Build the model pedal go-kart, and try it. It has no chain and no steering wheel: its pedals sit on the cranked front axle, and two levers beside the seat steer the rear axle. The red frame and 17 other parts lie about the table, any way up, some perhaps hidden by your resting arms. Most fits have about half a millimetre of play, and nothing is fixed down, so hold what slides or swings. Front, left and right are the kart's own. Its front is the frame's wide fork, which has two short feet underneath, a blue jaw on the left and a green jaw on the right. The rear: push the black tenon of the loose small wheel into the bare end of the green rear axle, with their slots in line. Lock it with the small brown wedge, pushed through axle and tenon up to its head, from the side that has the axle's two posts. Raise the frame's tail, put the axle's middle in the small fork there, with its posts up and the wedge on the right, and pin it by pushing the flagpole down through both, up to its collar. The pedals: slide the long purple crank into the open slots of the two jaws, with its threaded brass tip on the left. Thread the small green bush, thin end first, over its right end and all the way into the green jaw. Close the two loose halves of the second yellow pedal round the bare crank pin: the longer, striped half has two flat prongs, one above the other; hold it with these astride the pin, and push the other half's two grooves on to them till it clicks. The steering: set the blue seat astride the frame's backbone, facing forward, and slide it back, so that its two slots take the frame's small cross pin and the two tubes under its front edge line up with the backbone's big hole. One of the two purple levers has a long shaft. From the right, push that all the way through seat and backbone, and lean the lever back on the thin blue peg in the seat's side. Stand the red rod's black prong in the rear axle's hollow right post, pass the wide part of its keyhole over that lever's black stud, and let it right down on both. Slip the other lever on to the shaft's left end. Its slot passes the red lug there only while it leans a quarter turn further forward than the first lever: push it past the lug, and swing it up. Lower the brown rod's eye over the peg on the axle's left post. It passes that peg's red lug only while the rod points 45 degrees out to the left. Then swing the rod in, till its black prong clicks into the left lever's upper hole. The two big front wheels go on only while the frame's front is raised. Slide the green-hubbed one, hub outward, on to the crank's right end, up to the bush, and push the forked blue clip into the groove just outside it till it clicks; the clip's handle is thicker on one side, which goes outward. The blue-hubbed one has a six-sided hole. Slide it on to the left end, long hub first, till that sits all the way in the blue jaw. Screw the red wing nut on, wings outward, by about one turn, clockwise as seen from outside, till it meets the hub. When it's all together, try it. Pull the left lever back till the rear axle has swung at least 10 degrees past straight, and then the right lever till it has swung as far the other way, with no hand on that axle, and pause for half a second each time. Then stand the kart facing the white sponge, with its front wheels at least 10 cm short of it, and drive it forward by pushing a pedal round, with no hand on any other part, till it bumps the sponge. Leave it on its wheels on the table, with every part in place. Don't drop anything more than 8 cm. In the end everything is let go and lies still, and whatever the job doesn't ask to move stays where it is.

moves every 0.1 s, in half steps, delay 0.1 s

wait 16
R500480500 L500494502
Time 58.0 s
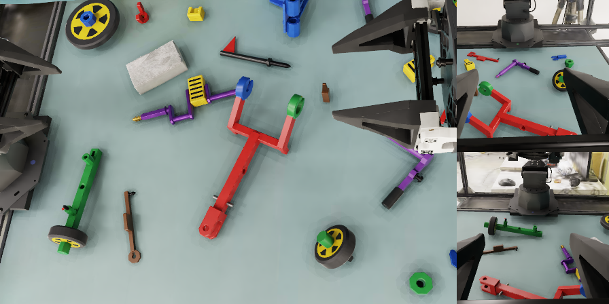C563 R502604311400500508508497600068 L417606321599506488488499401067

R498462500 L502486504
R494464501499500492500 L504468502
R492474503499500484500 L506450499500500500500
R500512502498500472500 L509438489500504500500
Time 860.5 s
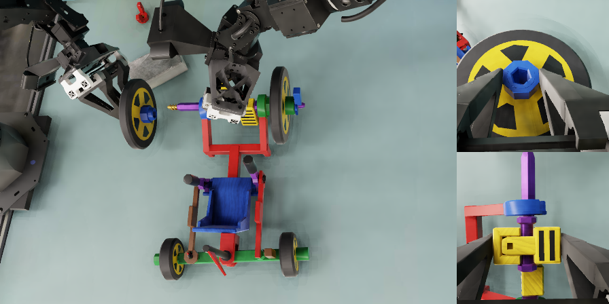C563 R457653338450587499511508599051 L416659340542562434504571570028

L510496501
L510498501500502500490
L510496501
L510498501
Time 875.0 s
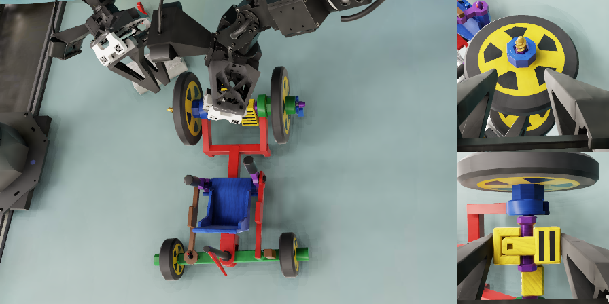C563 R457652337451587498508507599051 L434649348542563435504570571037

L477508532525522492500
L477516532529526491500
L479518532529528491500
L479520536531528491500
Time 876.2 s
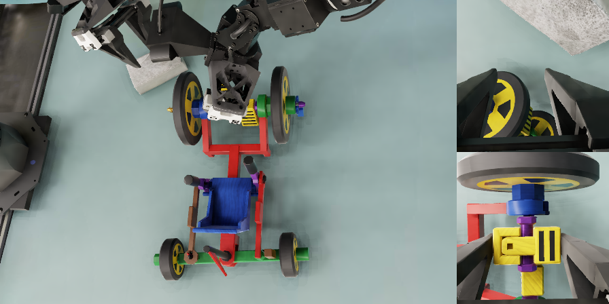C563 R457652337451587498508507599051 L423655366525586456550528582037

L490510525516518499500
L492508521512516499500
L495506512513536487500
L499506508516556477500
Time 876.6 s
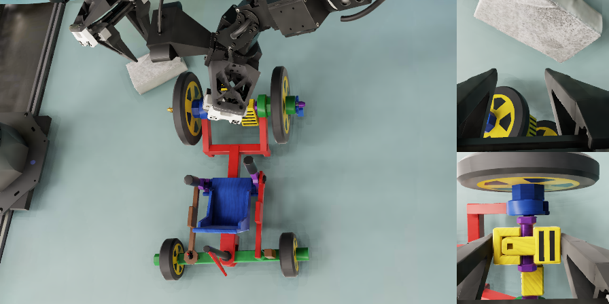C563 R457652337451587498508507599051 L421656369522589460561519577037

L500506504521580466500
L500506504525594460500
L500506502524600456500
L500506502524602456500
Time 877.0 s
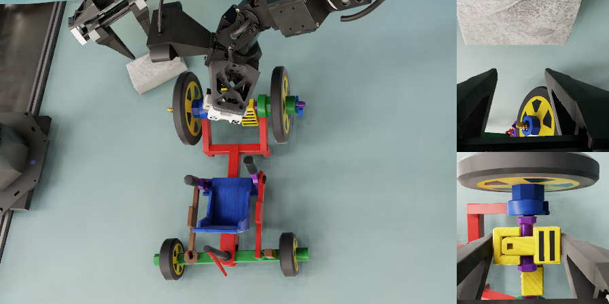C563 R457652337451587498508507599051 L421656370522589461592494538037

L500506502524600456500
L500508502524600456500
L500508502524600458500
L502508504524600456500
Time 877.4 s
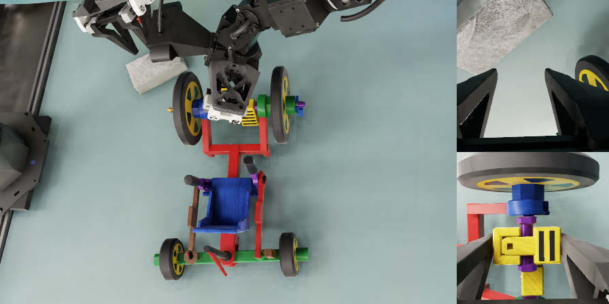C563 R457652337451587498508507599051 L420656370522589460589465472037

L502506504524602456500
L502506504526602456500
L502506502526602456500
L502508502524602456500
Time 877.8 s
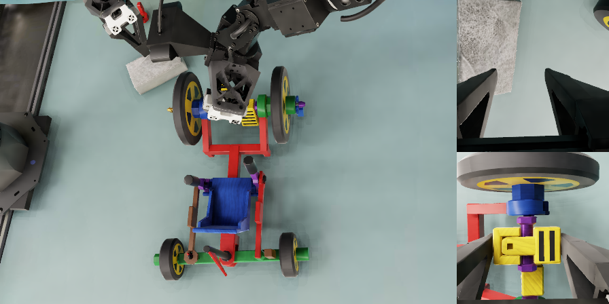C563 R457652337451587498508507599051 L420656370521589460540455420037

L504506500524602456500
L502506500524602456500
L504506500524602456500
L504504500524602456500
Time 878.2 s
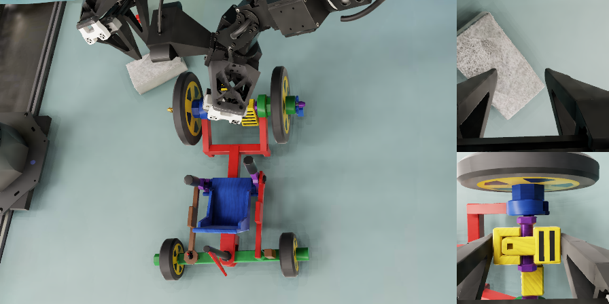C563 R457652337451587498508507599051 L420656370521589461462470412037

L504504500523592460500
L504504500519580464500
L500506504514552479500
L501506510513530489500
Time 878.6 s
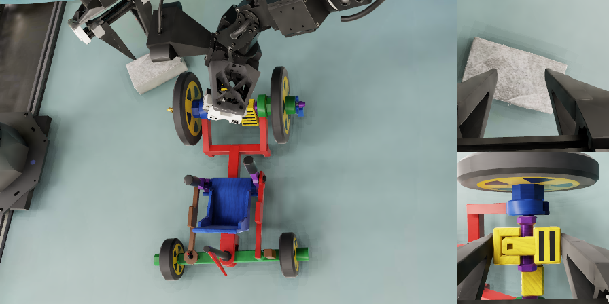C563 R457652337451587498508507599051 L420656370521590461423491437037

L496508520514522495500
L492510527516526497500
L489510537520530496500
L486510543522534498500
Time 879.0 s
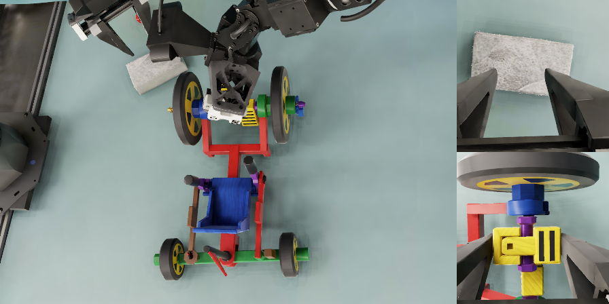C563 R457652337451587498508507599051 L419657374518592466413499450037

L484510546524536498500
L484510548522536500500
L484510550522536500500
L482510552522536502500
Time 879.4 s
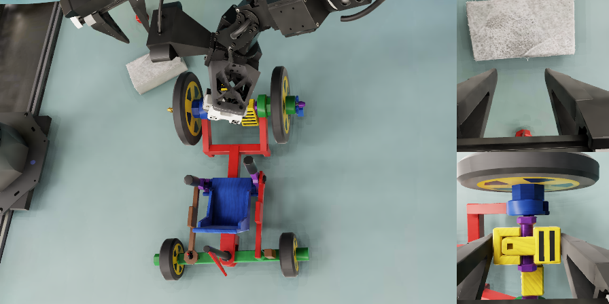C563 R457652337451587498508507599051 L416657381513596476405505470037

L481510554522536504500
L481508558525536506500
L478506566525528508500
L480504566523522510500
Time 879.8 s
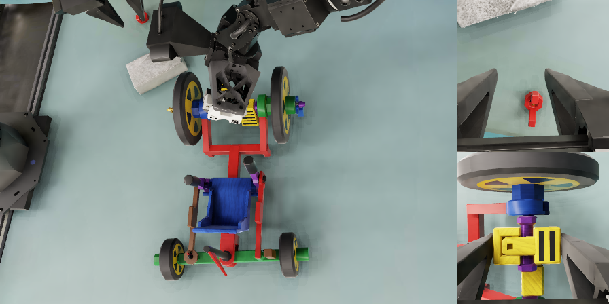C563 R457652337451587498508507599051 L412658391507599488401506491037

L481504556519514508500
L490516543513510507500
L495526533508506503500
L496530526506506503500
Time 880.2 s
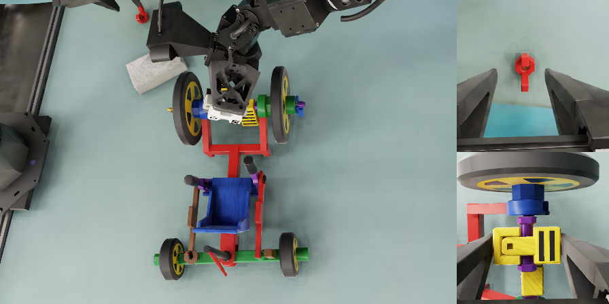C563 R457652337451587498508507599051 L409658399502600497400502498037

L498526522504504502500
L500520518
L499518514
L499520512
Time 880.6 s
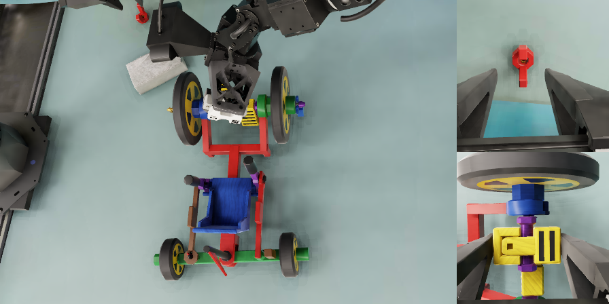C563 R457652337451587498508507599051 L409662403501600499400501498037

L501522512
L501524510
L501518508
L501510506
